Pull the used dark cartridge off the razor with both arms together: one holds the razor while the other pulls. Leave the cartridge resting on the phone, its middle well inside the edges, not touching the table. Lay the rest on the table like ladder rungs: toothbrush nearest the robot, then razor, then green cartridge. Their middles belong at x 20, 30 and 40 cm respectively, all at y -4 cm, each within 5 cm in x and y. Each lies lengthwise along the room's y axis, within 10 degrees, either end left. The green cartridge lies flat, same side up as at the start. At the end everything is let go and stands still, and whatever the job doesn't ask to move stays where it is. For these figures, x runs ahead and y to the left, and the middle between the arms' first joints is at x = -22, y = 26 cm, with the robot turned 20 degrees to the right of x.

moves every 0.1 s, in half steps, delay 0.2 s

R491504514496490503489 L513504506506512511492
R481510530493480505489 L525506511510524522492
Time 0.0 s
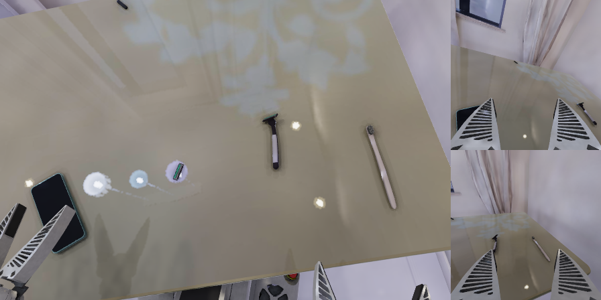C572 R538605236519535592598497481119e487567081 L411608260520537591594467493119e392566097

R470510553489474508483 L540510517516536531487e388518532
R464510566487470509490 L551510521519544537492e375522547
R458510579487470505484 L557512519520552541488
R456512590488474502490 L557510521522554539493
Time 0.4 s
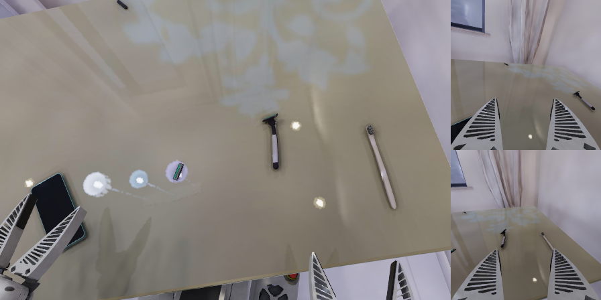C572 R533610243501544590600502497096e498583093 L417611262532534588595487470102e377569103

R457514592488480500484 L555512522521556537488
R457516592485484499489e579566666 L555512522521556537492
R475508570491492498483e553538624 L554510524521556537487
R491500549497498496490 L554510524521556535492
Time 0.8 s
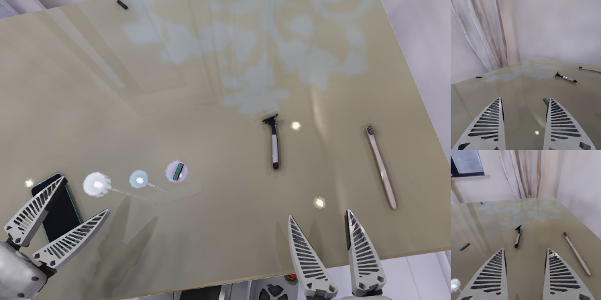C572 R524615257488553584599505511077e513601115 L427614265553534578579513441087e359573116

R485508540495500497484 L550510525523558534488
R480514545491500498489e592494564 L548510525523558532492
R484522554489504494486e589492582 L546510526525558532490
R484528566486508492493e565494601 L548510525524558530494
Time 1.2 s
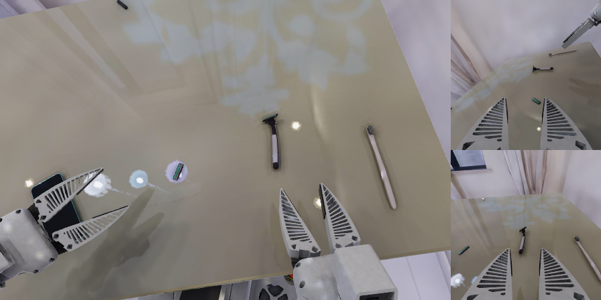C572 R519618267486557581599505513054e522605132 L437618268572539558545537419070e344575139

R483534579488514492500e518502613 L542508526526554528500
R483538589488518490500e477506612 L536504528525552526500
R486534576495516493500 L529502525522544520500
R492532563499512496500 L520496527520534517500
